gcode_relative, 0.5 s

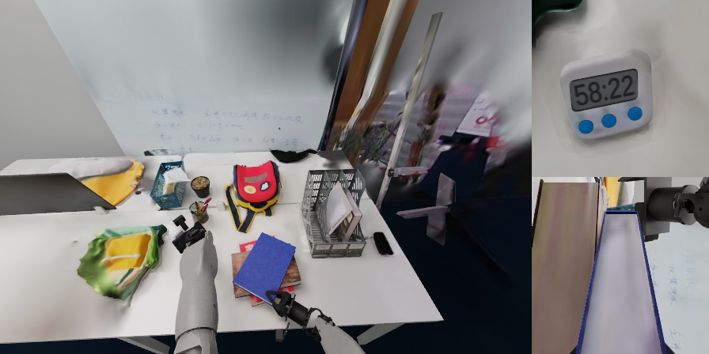R 412 51 89, 49 87 -1, 1 1 100, 28. L 657 426 93, 49 56 -66, 76 -65 1, 88. Base. Camera 159 59 913, 74 0 -67, 0 -100 0

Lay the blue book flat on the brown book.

T1 G91 G1 X-0.9 Y2.0 Z-0.4 A-0.5 B0.2 C-0.6 S0.0
T2 G91 G1 X0.0 Y0.0 Z0.0 A0.0 B0.0 C0.0 S89.8
